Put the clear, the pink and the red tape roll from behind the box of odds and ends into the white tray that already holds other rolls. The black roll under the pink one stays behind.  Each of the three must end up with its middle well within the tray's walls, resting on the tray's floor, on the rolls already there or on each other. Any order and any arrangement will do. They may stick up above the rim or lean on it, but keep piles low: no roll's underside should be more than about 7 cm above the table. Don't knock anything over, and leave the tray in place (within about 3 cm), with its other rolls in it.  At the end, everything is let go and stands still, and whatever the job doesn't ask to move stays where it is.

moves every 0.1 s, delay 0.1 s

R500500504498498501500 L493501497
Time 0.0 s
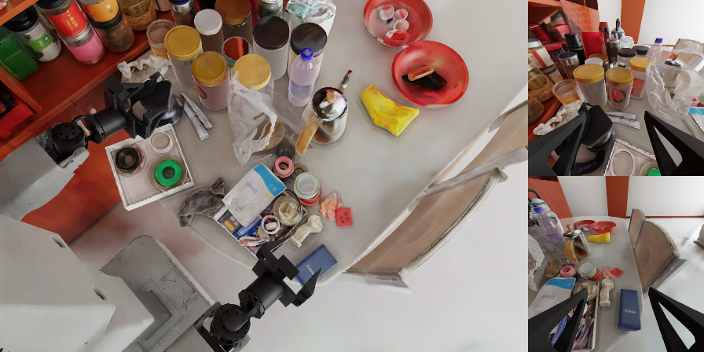C573 R523722276568535565569500428090e405713171 L437720368568533566570499429089e327713251

R500500507497496503500 L486504494499501501500
R502499515494494505500 L478506491
R503498520492492506500 L474507489499502501500
R504496526491489507493 L473507488500503501500e469484492
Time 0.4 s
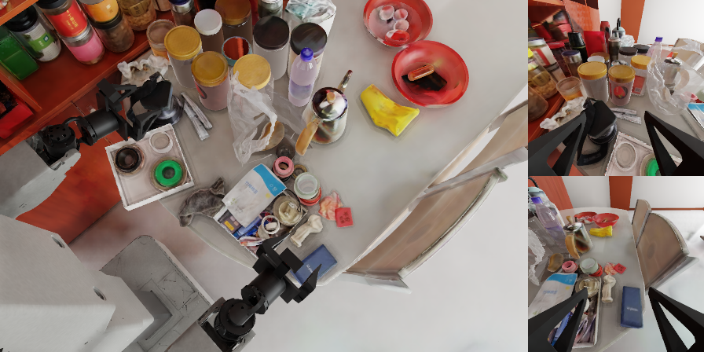C573 R522723281560546565573500432090e412716173 L430721366568533565569498428089e321710249

R506496527490488508493 L473508488499503502500e470483492
R506496524490490507494 L473508488499502502500
R507495520492492505500 L474507488499502502500
R504498515492494504500 L475506487
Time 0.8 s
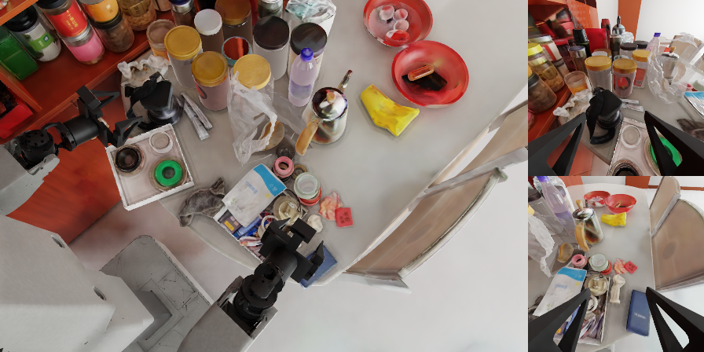C573 R524722291546560566582500442081e429719175 L420722362570534563567499426089e312704245

R502499509495497502500 L484505491
R503502506492497502500e596475452 L483505492500501501500
R505503507489496503500e610467457 L480506490499502501500
R505502511488494504500e622459465 L475505489499502501500
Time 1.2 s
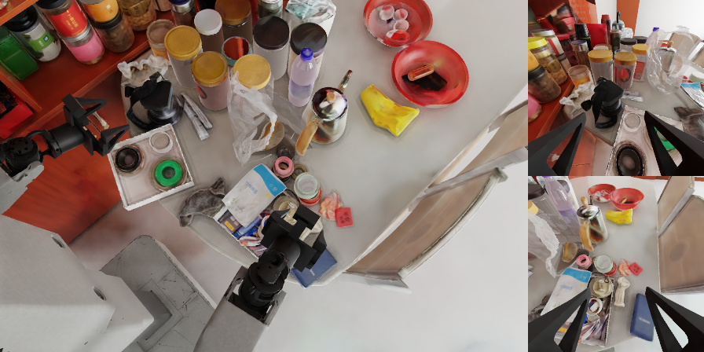C573 R523722294543563565583502444081e444717171 L414723358571535562566499425089e306699240

R507502512486494505500e629451473 L472507488499502502500e488481480
R508504512484494505500e629445483 L473508486499503501500e492481478
R510504512482494506500e627441492 L473507488
R512504511481494506500e622438501 L474507487498501501500
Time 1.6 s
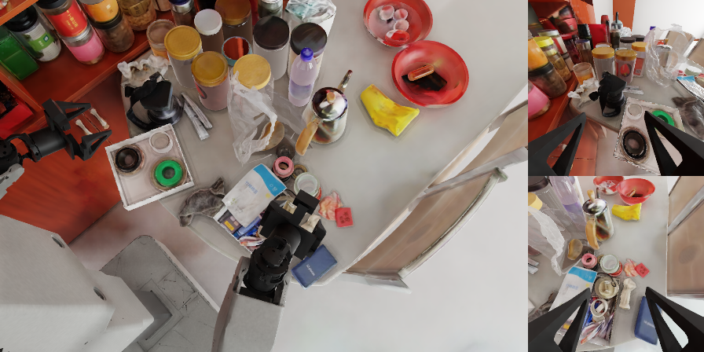C573 R521722300535570563586502449081e469710167 L403724354572535560563500423089e301691234

R515503510481495505500e615436509 L474508488498502502500
R517502509481495505500e607435515 L473506489e497483480
R517502510481495506500e600434521 L474506488499502501500e502484477
R518501510480495506500e595433526 L473507488499501501500
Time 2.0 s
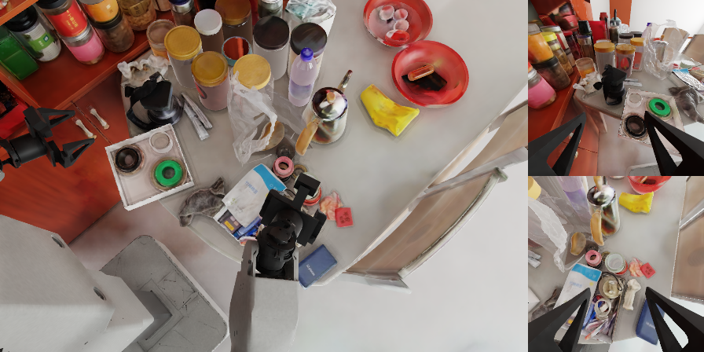C573 R521723305529576558589502454081e488701168 L394725351574536557561500421089e297685229

R520500511480496506500e591430531 L477507488
R520500512480495506500e588428535 L480506491e515494478
R520500513479495506500e585425539 L488505496
R521501513478495507500e583421543 L498504497
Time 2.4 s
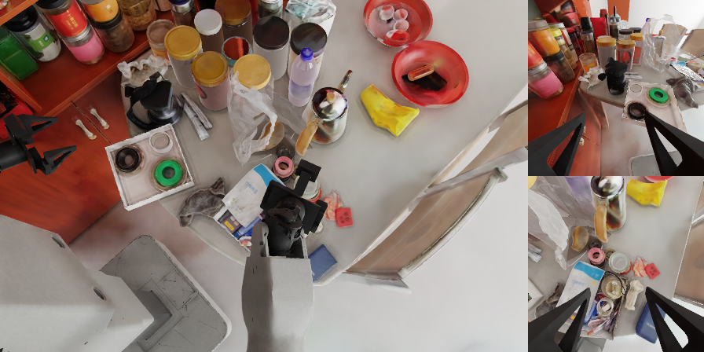C573 R520724309522583551591501459081e503692174 L384726347574538556561501420089e300680220

R522501513478495507500e581417547 L502502499
R524502513477495507500e579412550 L502502500
R525503513476495507500e577408554 L501502500e508504498
R526504512475495508500e575402558 L501502499e509504497
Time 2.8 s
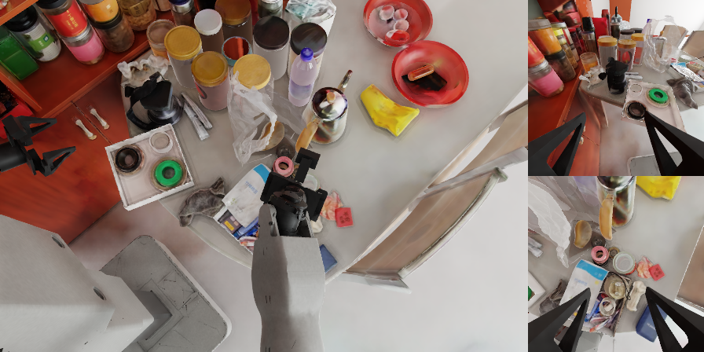C573 R519725313516588545593502464081e514683181 L385726346574537556560501420089e302681219

R527506513476496507500e568407559
R529508514478497506500e561412559 L499502500
R531511515480499505500e554419558
R533514517483501504500e547426556
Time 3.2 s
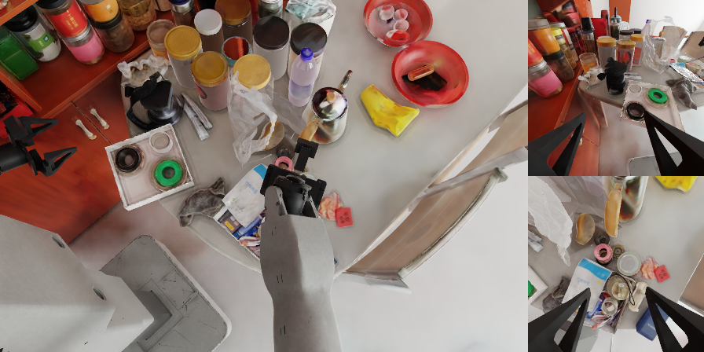C573 R518728316510592537595503467081e522675189 L385727346574537556560500420089e304681218

R532518517485503503500e541433554
R531521518488504501500e535440551
R528516516491504501500e530444545
R526516515493504500500e525451540
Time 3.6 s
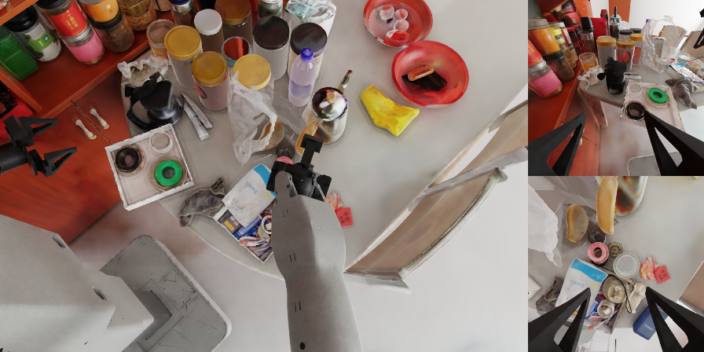C573 R521733319508595529594502467081e528665197 L385727346574537556560500420089e304681218

R524514513495504499500e520458534
R522512511497504499500e515467527
R517507510499503499500e510477520 Le505503498
R511502509e505487513 Le505503498
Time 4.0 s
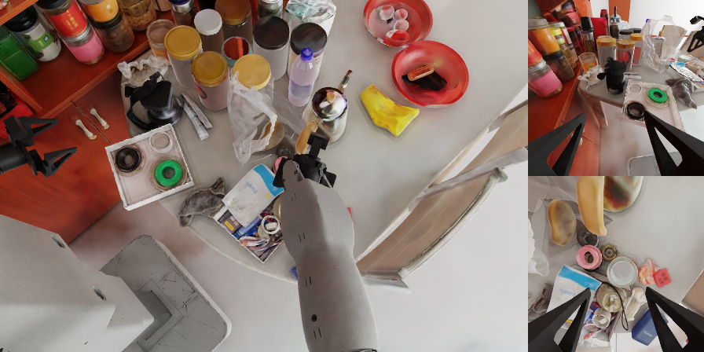C573 R527739321509597523593500464081e532657204 L385727346574537556560501420089e304681218

R504501507
R500506504
R498508503500501501500
R499507500
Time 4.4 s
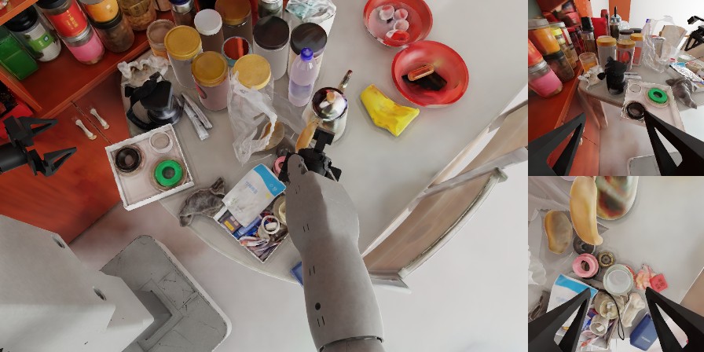C573 R528738324510596525593500463081e533654207 L385727346574537556560500420089e305682217

R498505498
R498503498
R499502498
R499502498
R499502498
R499502498
hold
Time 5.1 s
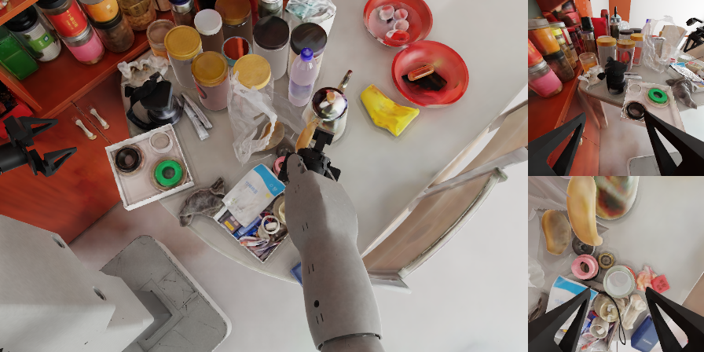C573 R528740324510596524593500463081e533655208 L385727346574537556560500420089e305682217

hold
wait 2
R501505500
R502510499
R503517498500499499500
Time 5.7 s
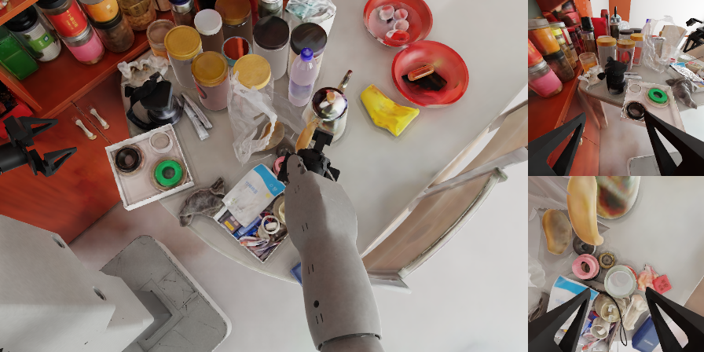C573 R528740324509596525593501463081e533656208 L385727346574537556560500420089e305682217

R503519498
R500513499
R499510501500499500500
R500508502
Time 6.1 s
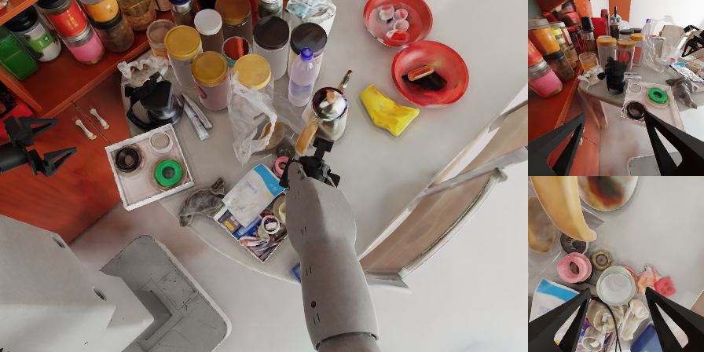C573 R529747323510596524593500463081e532658208 L385727346574537556560500420089e305682217

R501508502
R499509500500499500500
R499506500e497507500
R500505501e497508500
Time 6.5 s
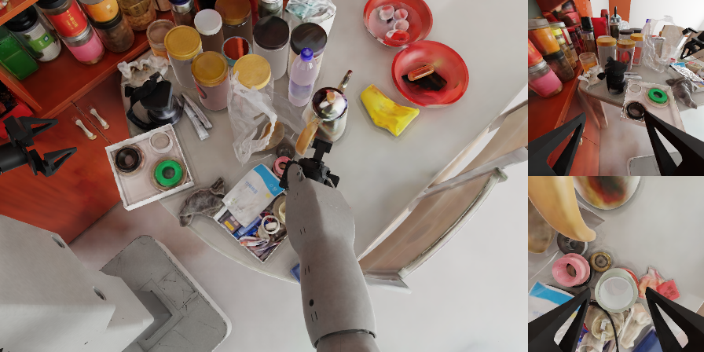C573 R529750323510596525593500464081e531659209 L385727346574537556560500420089e305682217

R499508500
R500508500
R499504501500499500492
R500501501500499500492
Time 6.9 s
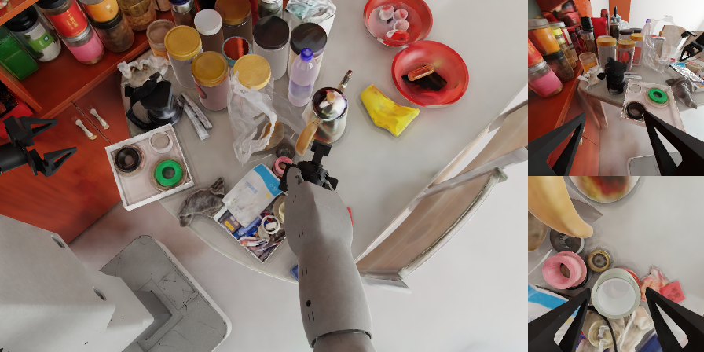C573 R529753322509597524593500464077e531661209 L385727346574537556560500420089e305682217

R500499501500499500485
R501498502500499500485
R501498502500500500485
R501499501500500500485
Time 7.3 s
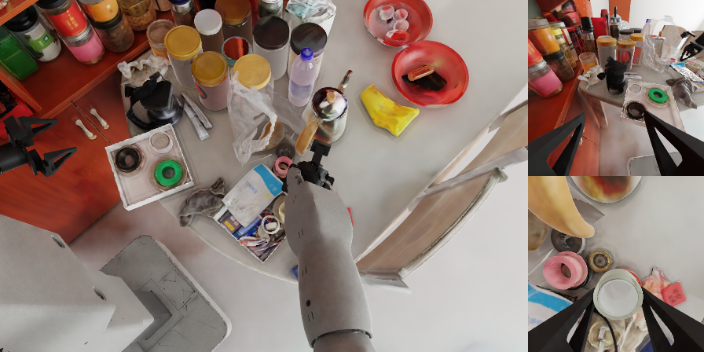C573 R528753323509596525594500465064e531661209 L385727346574537556560500420089e305682217

R500500501500500500492
R500500501500500500492
R500500500500500500492
hold
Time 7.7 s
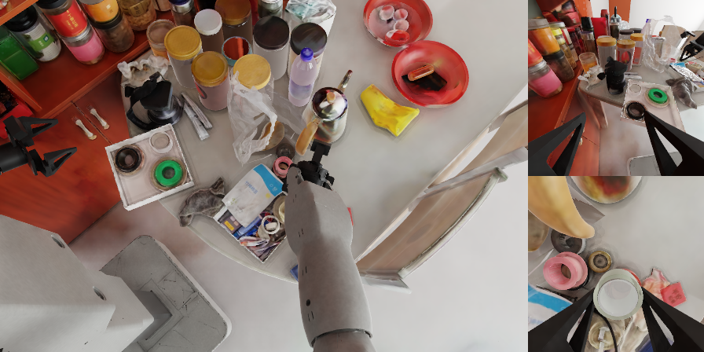C573 R528753323509597525594500465063e531661209 L385727346574537556560500420089e305682217

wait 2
R501498501
R503497503
R505493504
R505490504
R505482505
R505476505
R501473503
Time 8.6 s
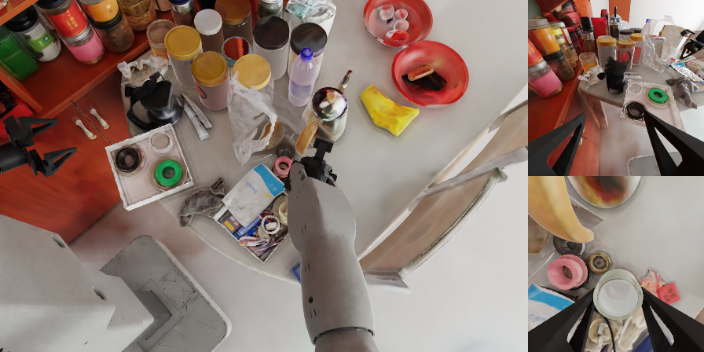C573 R530748324509597524594500465063e531659209 L385727346574537556560500420089e305682217

R494472501500499499490
R483480497499497499490
R473487496500495500490
R464494496500494501490
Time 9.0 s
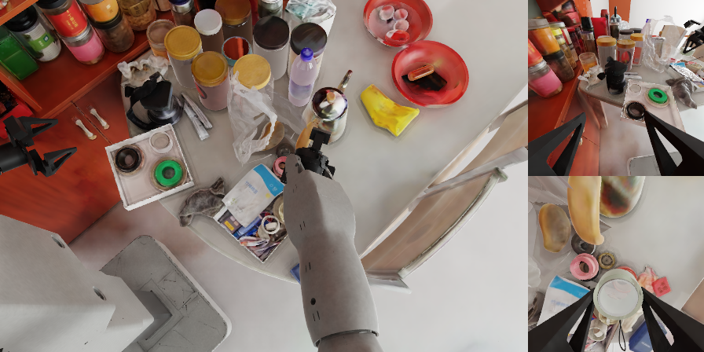C573 R524740325509597524595499468063e532657209 L385727346574537556560500420089e305682217

R462498494500495501490
R464500495500495500490
R461502495500495501490
R460503495500495500490
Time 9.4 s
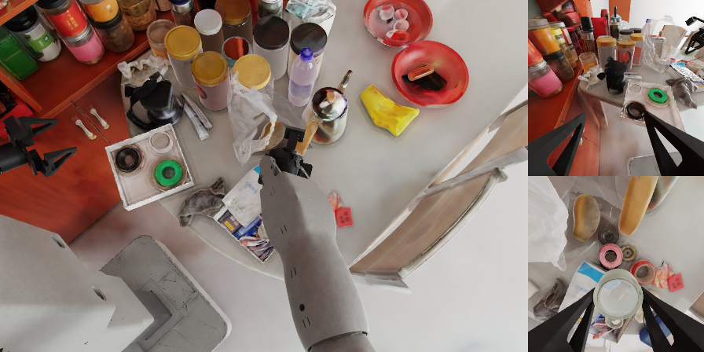C573 R513738323508597525597499474063e532657209 L385727346574537556560500420089e305682217

R460501496500495500490e499501506
R471500499500496501490e501498506
R472500500500496501490
R470497503501495500490
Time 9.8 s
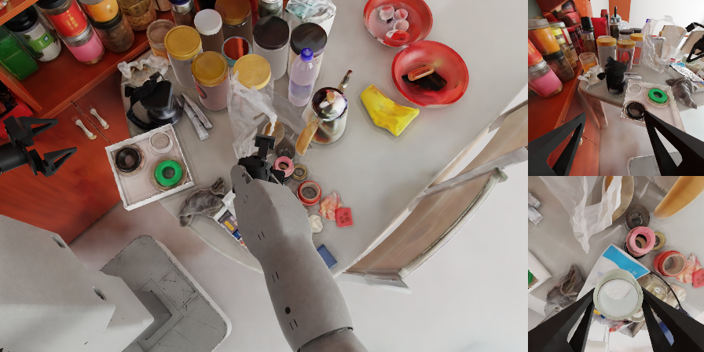C573 R497741320505597523598500481063e531659211 L385727346574537556560500420089e305682217

R464497503501495500490
R470499503501496501490
R471500504501496500490
R468502503500495500490
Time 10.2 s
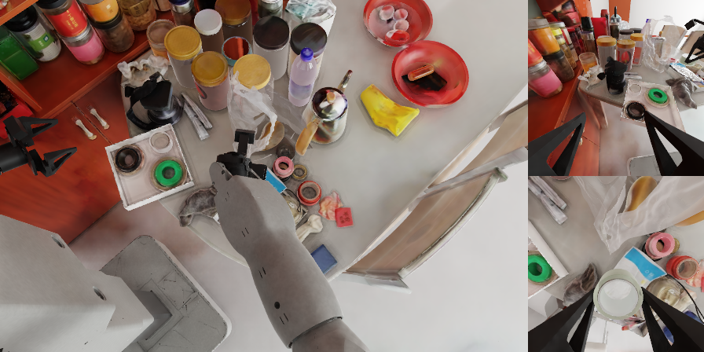C573 R487738323504597526599499487063e530660215 L385727346574537556560500420089e305682217

R461503504500495500490
R470501504500496501490
R468501505500496501490
R468502506500496500490
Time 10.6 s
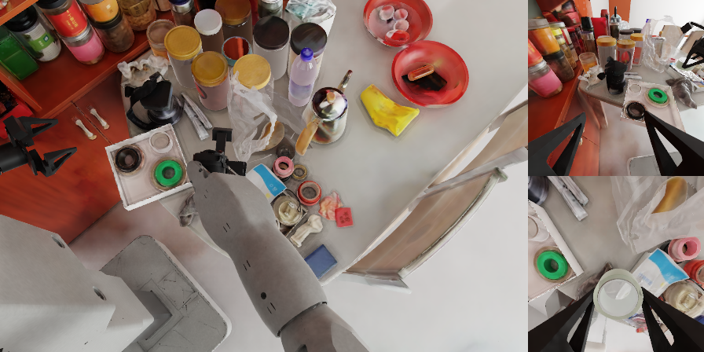C573 R476739324503597526600499492063e528663220 L385727346574537556560500420089e305682217

R462502508500495500490e493504524
R470502506500496502490e496500519
R471500507501496501490
R470499510501496500490
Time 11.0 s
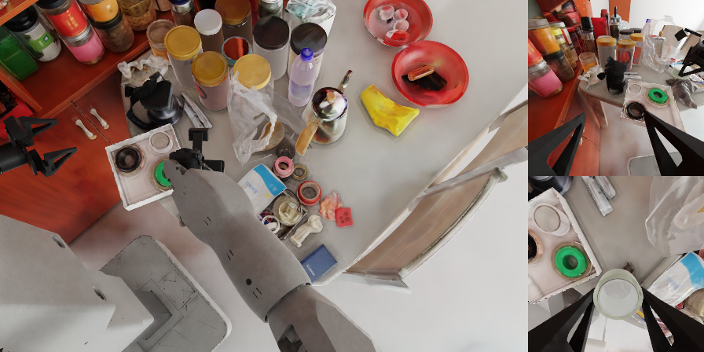C573 R462742325500597524600500498063e525665228 L385727346574537556560500420089e305682217

R465500512501495499490
R470500509501496501490
R471500508500496501490
R469502508500496500490e490501525
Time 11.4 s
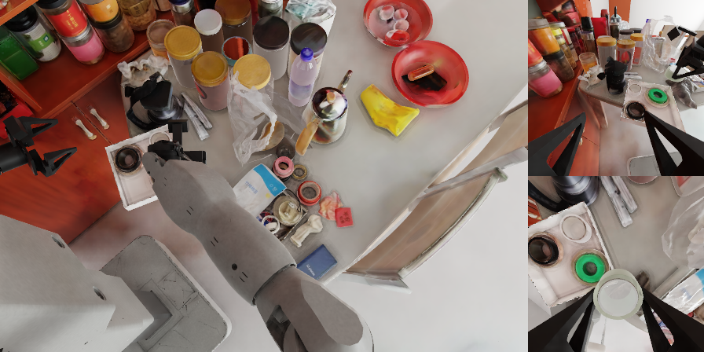C573 R452740329499597526600500503063e521667236 L385727346574537556560500420089e305682217

R467503509500495500490e489501527
R466506509500495501490
R473508509501496501490
R483507505
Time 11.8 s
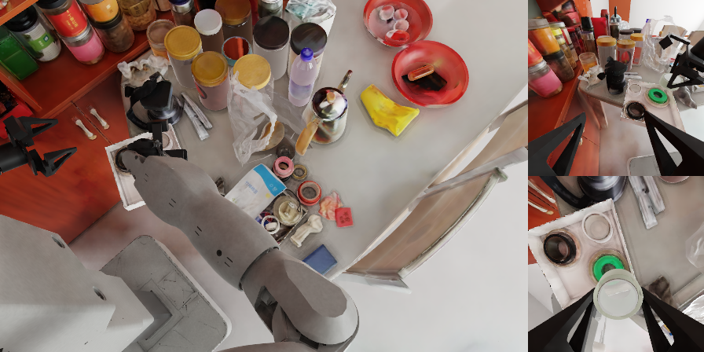C573 R442743331498597525600499509063e518668242 L385727346574537556560500420089e305682217

R492512502
R497515501
R499517500
R498510499
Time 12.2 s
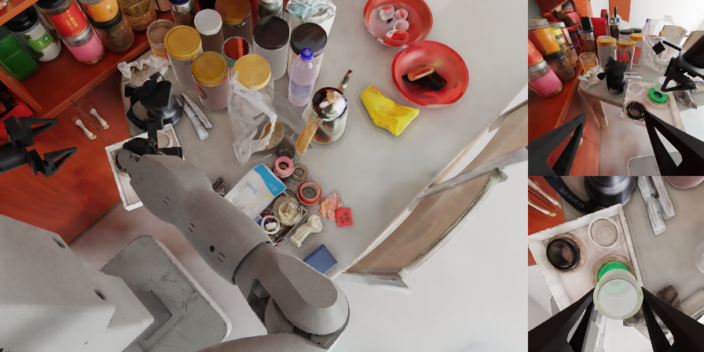C573 R440748333498597526600499510063e515671244 L385727346574537556560500420089e305682217

R497507500
R499507501
R499508501
R499507500e495510495
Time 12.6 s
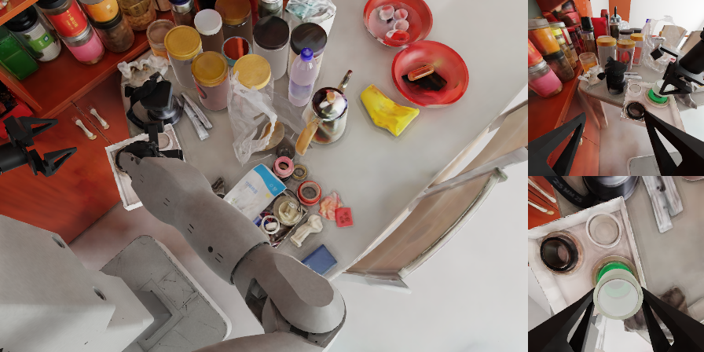C573 R439751333498597526600500510063e514673244 L385727346574537556560500420089e305682217

R499508499e494512494
R498510497
R500507498
R501503500
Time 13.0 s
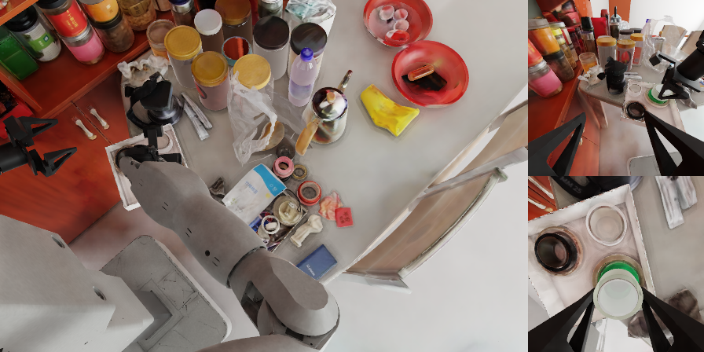C573 R438754332497597525600500510063e513676243 L385727346574537556560500420089e305682217

hold
hold
hold
R501500500500500499522
R501500500500500499522
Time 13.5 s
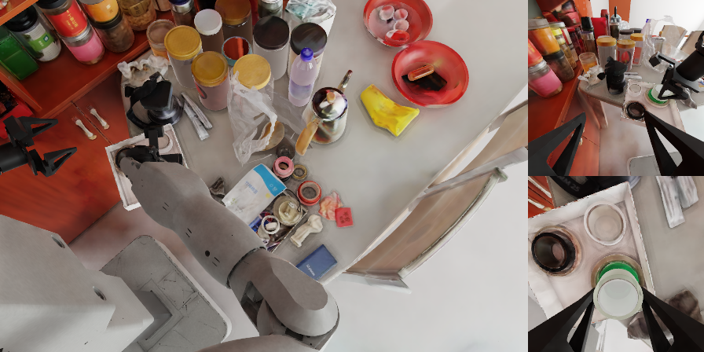C573 R438754332497597525600500510068e513676243 L385727346574537556560500420089e305682217

R501500500500500500516
hold
hold
hold
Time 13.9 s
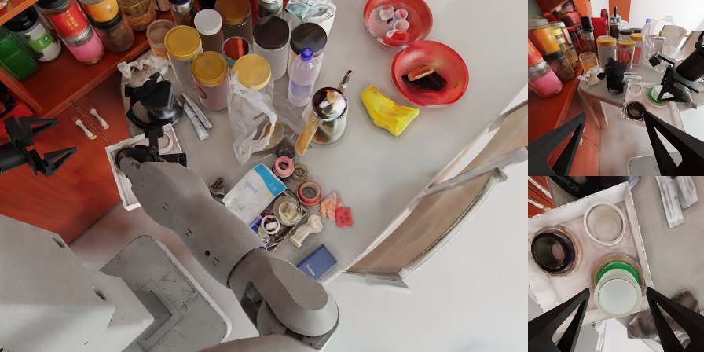C573 R438754332497597525600500510084e513676243 L385727346574537556560500420089e305682217

hold
R501499501
R502497501
R503493502
R503489504
R503482504
R502478503
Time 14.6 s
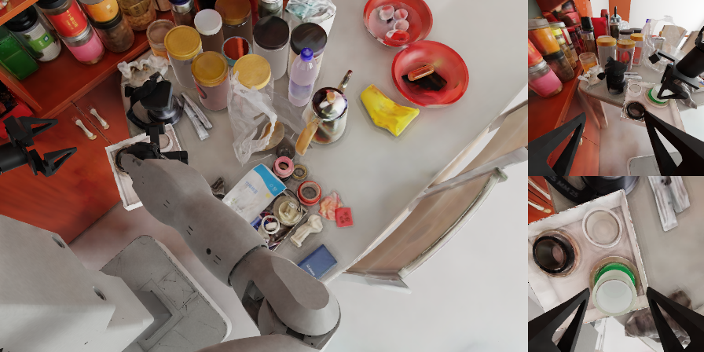C573 R440751333498597525600499510084e514674243 L385727346574537556560500420089e305682217

R505476500
R510476498500502500500
R523482493500506499500
R533488491501509500500e519482482
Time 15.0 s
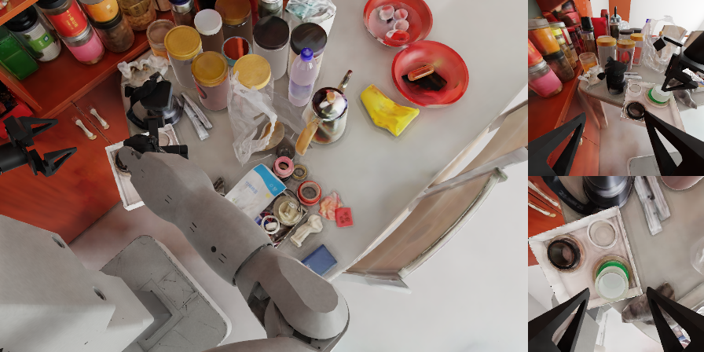C573 R442742333498597525600500507084e517670242 L385727346574537556560500420089e305682217

R528493493501507500500
R531496492500507499500
R532497489500509500500
R536496488501511500500
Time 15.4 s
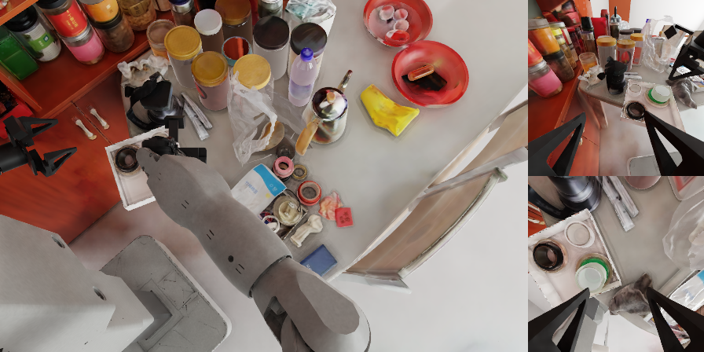C573 R454740330502596527600499497084e523665236 L385727346574537556560500420089e305682217

R527497490500507500500
R529495493500506499496
R532496491501508500500
R536495489501509500500
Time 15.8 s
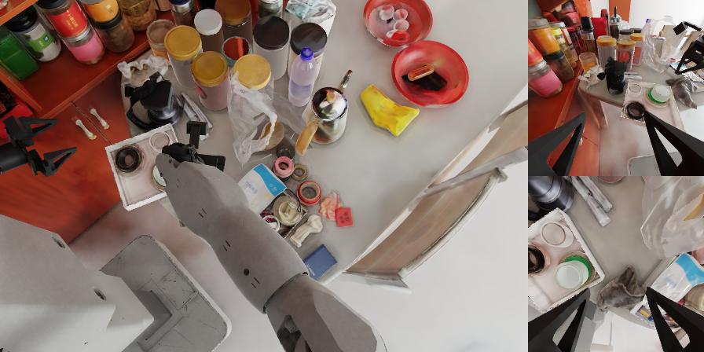C573 R464739327505596527599499488081e526662229 L385727346574537556560500420089e305682217

R529498491500507500500
R529496495500508500500
R532496496501509500500
R538495496501510500500
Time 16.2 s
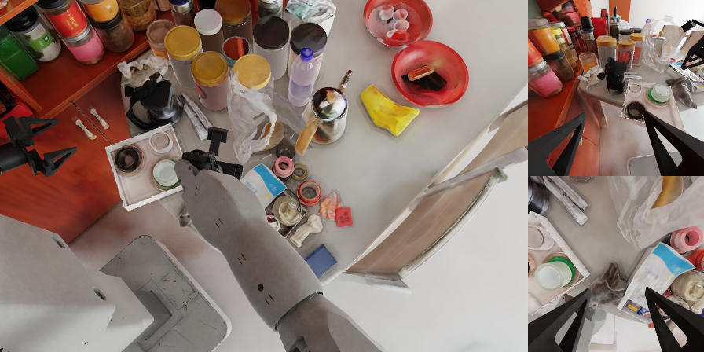C573 R475738324507596527597499477080e530660221 L385727346574537556560500420089e305682217

R530497495500507499500
R531498498501508499500e502501485
R533498501501510500500e501501487
R537498502501512501500
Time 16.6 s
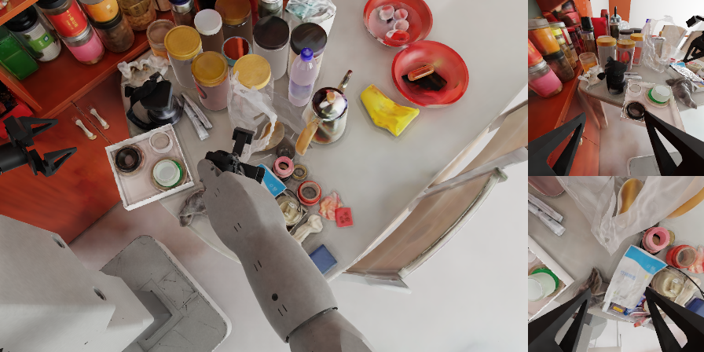C573 R488735325511595528594499467080e531658216 L385727346574537556560500420089e305682217

R527501499500508500500
R528501503500508499494
R531500508501510500494
R536499511501512500500
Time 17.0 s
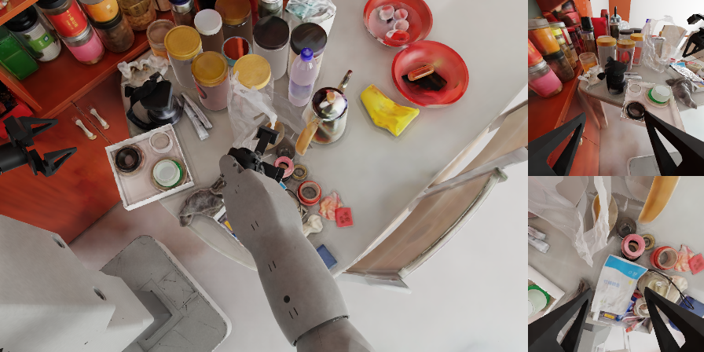C573 R499736324514596525590499456076e532657214 L385727346574537556560500420089e305682217

R526499508501508500500
R522499510501507500500
R521502511501507500500
R519502512501507500500
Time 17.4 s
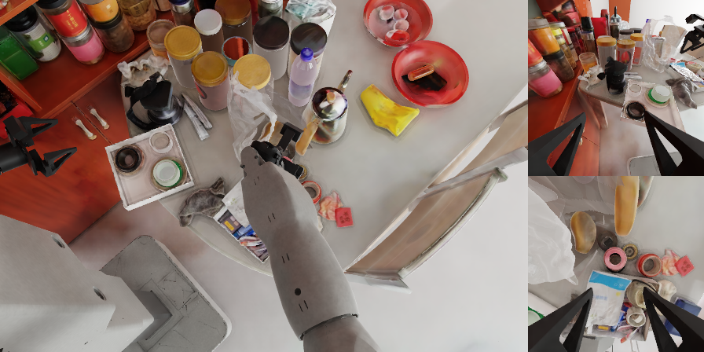C573 R511737328517596524583499445074e532657215 L385727346574537556560500420089e305682217

R513502508500505500500
R506505507500503501500
R503509507500503500500
R501509508501503500500e494512506
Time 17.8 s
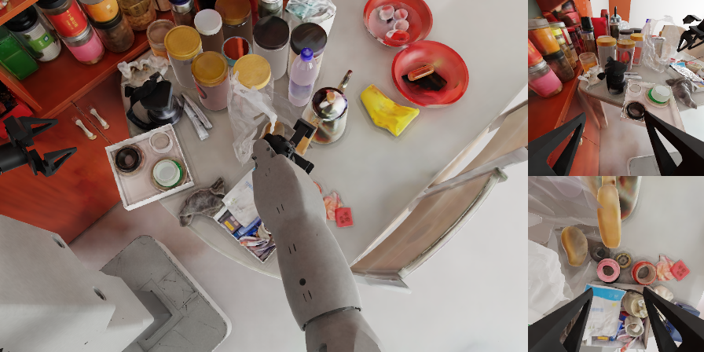C573 R516738331519595524580499440074e531658217 L385727346574537556560500420089e305682217

R500509507e494512504
R498510504500502501500
R498509503
R496509503
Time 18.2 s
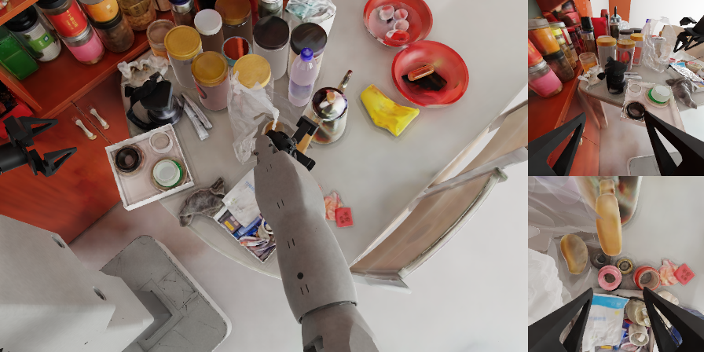C573 R517740333520595524578499438074e530660219 L385727346574537556560500420089e305682217

R496508504
R497506503500501500500
R497503502
R497502501
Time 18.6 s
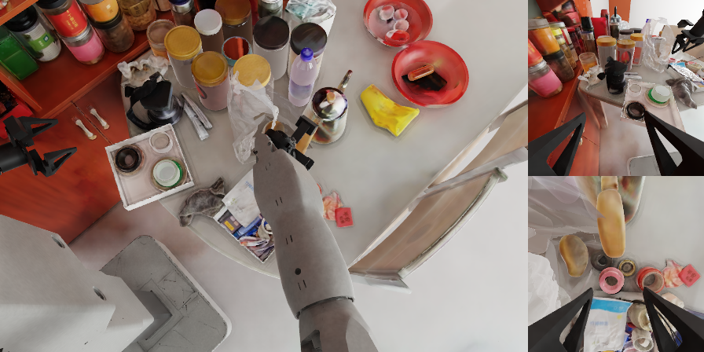C573 R516742335520595524578499437074e529661220 L385727346574537556560500420089e305682217

R498501501
hold
R498501500
hold
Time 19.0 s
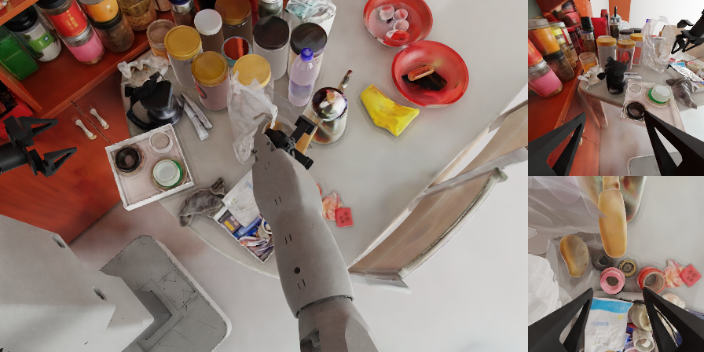C573 R516742335520595524578499437074e528662221 L385727346574537556560500420089e305682217

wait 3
R499504502
R497508505
R495514506
R494516506
R496512503e493512502
R498510501500500501500e494512499
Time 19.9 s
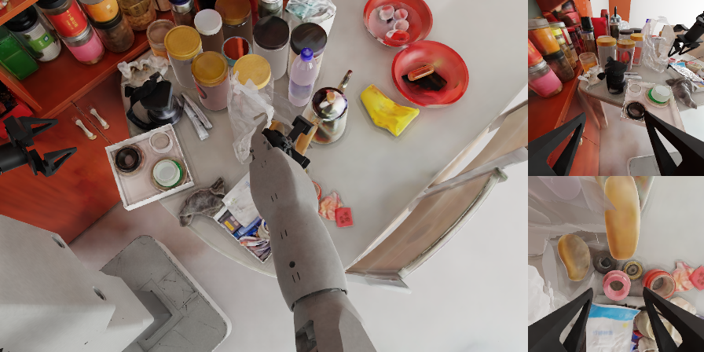C573 R514747337520595524578499437074e527664223 L385727346574537556560500420089e305682217

R498512499
R500511499
R500508500
R500504501
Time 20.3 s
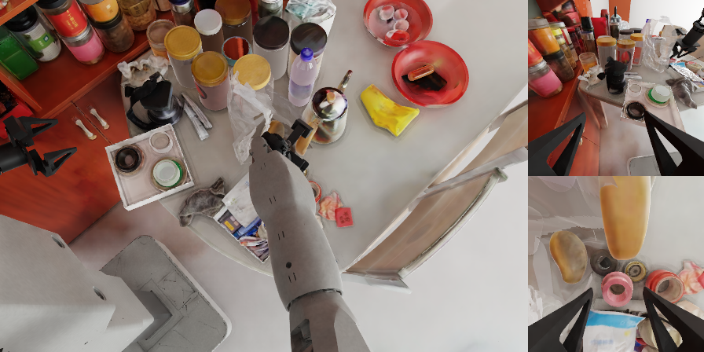C573 R514751337519595524577500436074e525667223 L385727346574537556560500420089e305682217

R500505501
R500506501
R500507500
R499505499500500500492
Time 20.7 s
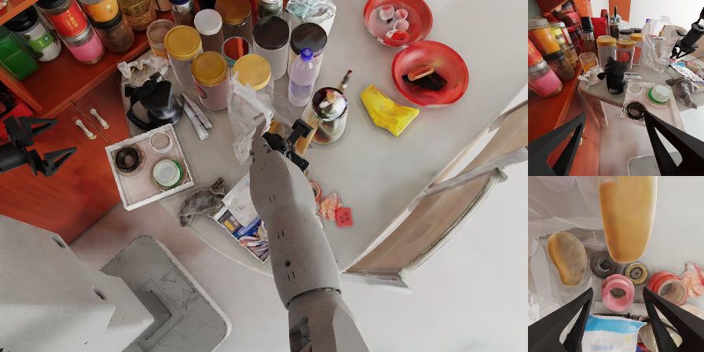C573 R515752337519595524577500437074e525668223 L385727346574537556560500420089e305682217

R499502499500500500492
R500501500500500500485
R500500500501500500485
R500500500501500500485
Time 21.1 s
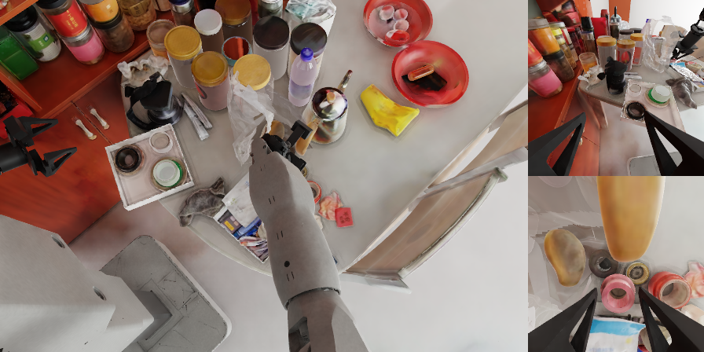C573 R514753337519595524577500436057e525668223 L385727346574537556560500420089e305682217

R500500500500500500485
R501500500500500500492
R500500500500500500492
R500500499500500500492
